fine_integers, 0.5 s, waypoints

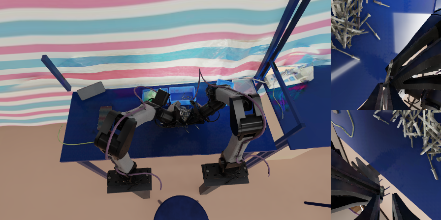R 230 -75 94, -23 77 -60, -6 -62 -78, 12. L 222 -48 94, -14 -76 -63, -9 -62 78, 4. Camera -172 44 973, 48 -1 -88, -6 -100 -2
22996,-7545,9439,-22246,-528,2913,1225,22156,-4776,9372,22472,-1730,-1097,378

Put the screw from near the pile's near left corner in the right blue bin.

23807,-7395,9639,-22062,40,2909,0,21936,-4919,9526,22362,-1850,-1145,0
